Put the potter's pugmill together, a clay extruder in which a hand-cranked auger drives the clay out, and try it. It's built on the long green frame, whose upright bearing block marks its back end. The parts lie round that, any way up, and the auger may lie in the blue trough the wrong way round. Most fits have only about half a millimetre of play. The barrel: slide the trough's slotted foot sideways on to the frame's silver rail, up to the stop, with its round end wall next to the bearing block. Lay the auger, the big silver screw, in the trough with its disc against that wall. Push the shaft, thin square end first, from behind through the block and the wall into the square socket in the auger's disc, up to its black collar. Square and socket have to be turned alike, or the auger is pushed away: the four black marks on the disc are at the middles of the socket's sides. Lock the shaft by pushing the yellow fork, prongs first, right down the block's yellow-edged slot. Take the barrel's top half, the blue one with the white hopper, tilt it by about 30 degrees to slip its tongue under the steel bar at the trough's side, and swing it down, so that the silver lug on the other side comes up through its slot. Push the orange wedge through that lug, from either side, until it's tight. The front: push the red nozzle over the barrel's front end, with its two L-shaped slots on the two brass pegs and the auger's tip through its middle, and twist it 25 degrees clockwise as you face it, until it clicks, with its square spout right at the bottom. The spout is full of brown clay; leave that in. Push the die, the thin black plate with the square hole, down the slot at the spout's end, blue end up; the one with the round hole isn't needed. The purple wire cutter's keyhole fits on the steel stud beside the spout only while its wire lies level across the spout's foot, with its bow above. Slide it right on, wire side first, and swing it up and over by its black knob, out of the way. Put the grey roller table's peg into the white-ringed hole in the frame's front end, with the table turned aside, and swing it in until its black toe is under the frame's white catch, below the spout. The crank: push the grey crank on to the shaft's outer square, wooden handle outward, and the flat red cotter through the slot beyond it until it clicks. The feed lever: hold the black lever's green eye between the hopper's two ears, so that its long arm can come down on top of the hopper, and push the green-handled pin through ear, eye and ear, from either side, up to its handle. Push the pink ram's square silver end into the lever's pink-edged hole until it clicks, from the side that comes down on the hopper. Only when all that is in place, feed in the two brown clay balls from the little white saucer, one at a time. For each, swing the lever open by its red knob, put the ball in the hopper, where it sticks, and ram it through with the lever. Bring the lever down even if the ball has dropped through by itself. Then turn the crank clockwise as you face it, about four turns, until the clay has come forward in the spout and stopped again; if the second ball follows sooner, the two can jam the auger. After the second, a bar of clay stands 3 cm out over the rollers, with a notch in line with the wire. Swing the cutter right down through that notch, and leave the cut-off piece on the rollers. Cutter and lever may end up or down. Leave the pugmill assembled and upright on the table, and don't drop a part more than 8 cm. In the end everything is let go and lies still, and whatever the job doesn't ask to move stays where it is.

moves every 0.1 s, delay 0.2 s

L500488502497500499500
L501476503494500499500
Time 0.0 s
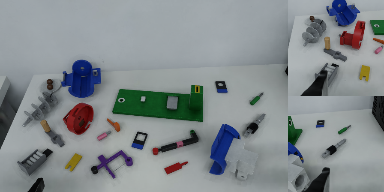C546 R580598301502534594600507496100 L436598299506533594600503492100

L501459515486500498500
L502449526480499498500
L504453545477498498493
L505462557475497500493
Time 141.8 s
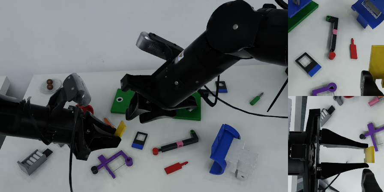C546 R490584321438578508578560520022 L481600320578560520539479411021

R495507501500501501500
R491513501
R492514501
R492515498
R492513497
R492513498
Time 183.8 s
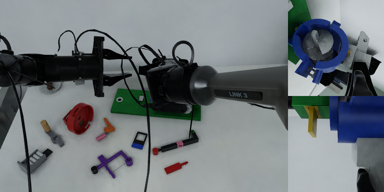C546 R512601375513549586401500515032 L486597372582538543510417555035

R499505493510500498500
R499506493507500498500
R499505495504500498500
R499506494503500498500
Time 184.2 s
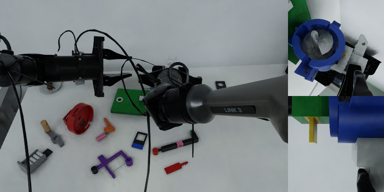C546 R511602373513539591401499515032 L486597372582538543510417555035

R499507492503500498500
R499507492503501499500
R500507494
R500506496
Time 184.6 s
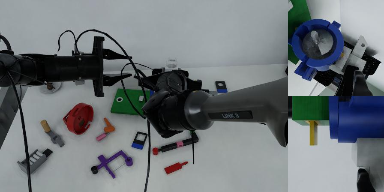C546 R511602372513535593401498515032 L486597372582538543510417555035

R501506496
R500506496
R501506496
R501505496
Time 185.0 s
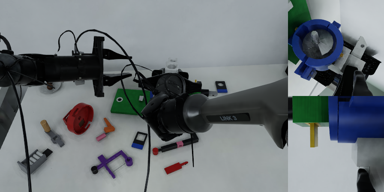C546 R511603372514534593401498515032 L486597372582538543510417555035

R501505497
R501505497
R501504498
R501504498
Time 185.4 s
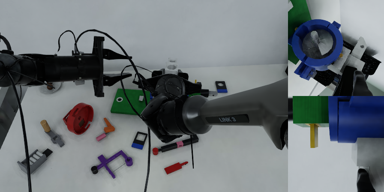C546 R511603372514533593401498515032 L486597372582538543510417555035

R501504498
R501503499
R501502500
hold
hold
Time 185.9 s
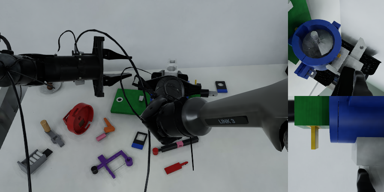C546 R511603371514533593401499515032 L486597372582538543510417555035

R500500500500500500490
hold
R499500500500500500514
R500500500500500500514
R500499500500500500510
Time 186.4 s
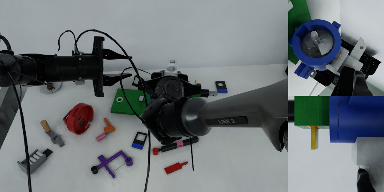C546 R511603371514533593401499515033 L486597372582538543510417555035

R497497501
R496497501
R496497501
R497497501
R496495496
R496494492
R496494492
R497493490
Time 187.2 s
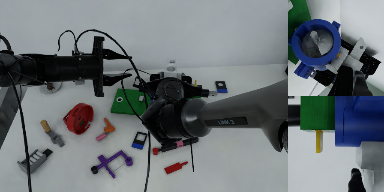C546 R512604370515534593401500516044 L486597372582538543510417555035

R497492490
R498491490
R499491490
R499489491
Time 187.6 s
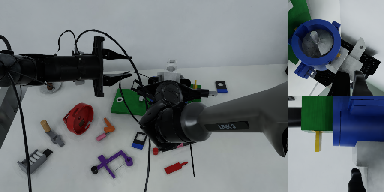C546 R511604367515535593401501515044 L486597372582538543510417555035

R499487492
R500487495503500502500
R501488497503500502500
R501489499
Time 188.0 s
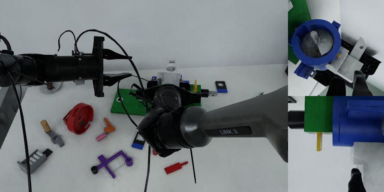C546 R510604364514535592401501515044 L486597372582538543510417555035

R500489500503501502500
R499488501503500501500
R499488501
R499490501
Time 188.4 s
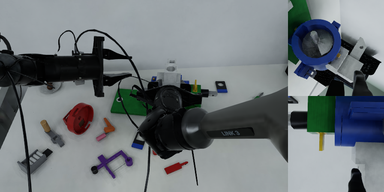C546 R511604364515535592401502515044 L486597372582538543510417555035

R499493501
R498496501
R499498501
hold
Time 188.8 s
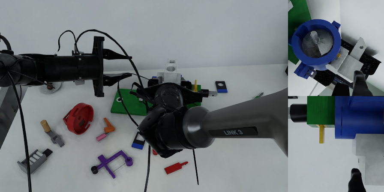C546 R511602364515534593401500515044 L486597372582538543510417555035

hold
R495500497497501507500 L494497502500499500500
R491501493494502513500 L488494505500497500500
R488503489489504526500 L474497511500494500500
R487506487485507536500 L463500515501492500500
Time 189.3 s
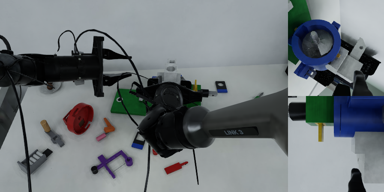C546 R510601364514534593401498516044 L485596373582538544509417555035

R486509485483509543500 L460503514501492501500
R486510485482511545500 L462503512501492501500
R485512485482513545500 L473503508500495501500
R485513484482514544500 L481503505500496500500
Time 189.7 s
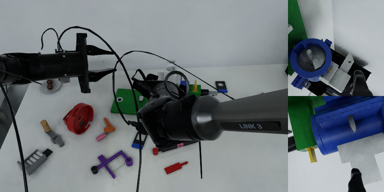C546 R506601359506550586409466526044 L474596377577537551504417555035

R483514483481515543500 L490503502
R481515481480515543500 L496503500
R480520476476515541500 L499503499
R479524470473515540500 L500503499
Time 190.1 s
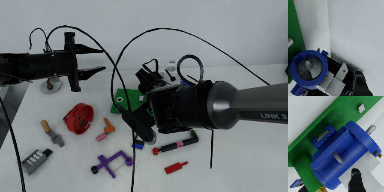C546 R502604354493564576439437548044 L468596379575537555501416555035

R476522470473516539500 L500503499
R474519472474517539500 L500503499
R474513480476520540500 L500503499
R475509486478522540500 L500504499
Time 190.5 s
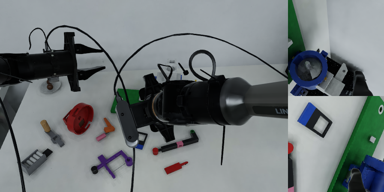C546 R496610346477577560477436573044 L468595379575537555501416554035

R477506493480525540500 L500503499
R479505498481526539500 L500502500
R481508500480526538500
R482511501478526537500
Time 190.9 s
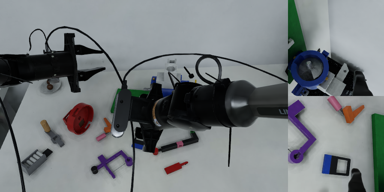C546 R489612341460576551521454586044 L468596379575537555501416555035

R482516500477524536500
R481517500475524537500
R481518503476525537500
R481517507476525537500
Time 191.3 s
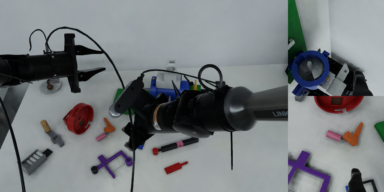C546 R484615341446570548557489581044 L468596379575537555501416555035

R483516511480524533500
R485515514483523530500
R488512512488518523500
R489508509492513517500
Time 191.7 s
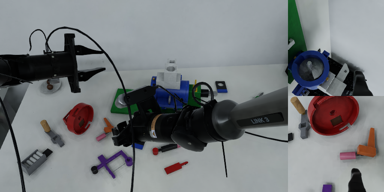C546 R478621342436561547574530560044 L468596379575537555501416555035

R492503507496507511500
R494499505499504507500
R496497505501502505500
R496496505501502504500
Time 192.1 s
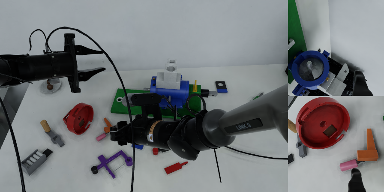C546 R477625344435557550576547546044 L468596379575537555501416555035

R496497504501501504500
R497497504501501504500
R497498503501501503500
R499499502
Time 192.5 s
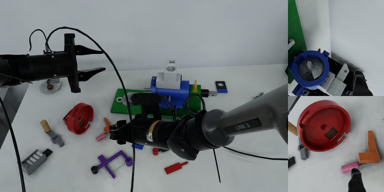C546 R476624345434555551575548545044 L468596379575537555501417555035

R500499502
hold
hold
hold
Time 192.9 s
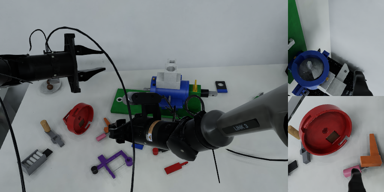C546 R476624345433554552574550545044 L468596379575537555501417555035

R494504505502500499500
R489508509502500498500
R490507508
R491508506502500497500
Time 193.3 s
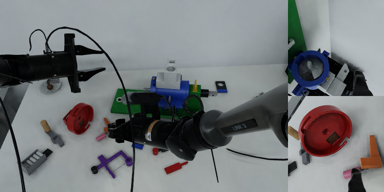C546 R475624346433553552575549545044 L468596379575537555501417555035

R492509505502499496500
R493510505502499496500
R494510504501500496500
R495509503500500497500
